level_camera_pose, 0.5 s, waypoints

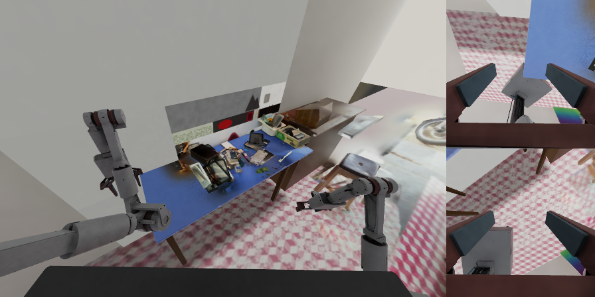R 394 640 337, -2 96 28, 100 2 1, 78. L -395 515 356, -2 100 -7, 80 6 60, 78. Base. Camera 760, 0 63 78, 100 -1 0
R598660334498596528600502501078 L401629339498600493580506560078 B500500500

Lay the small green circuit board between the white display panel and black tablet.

B519483525
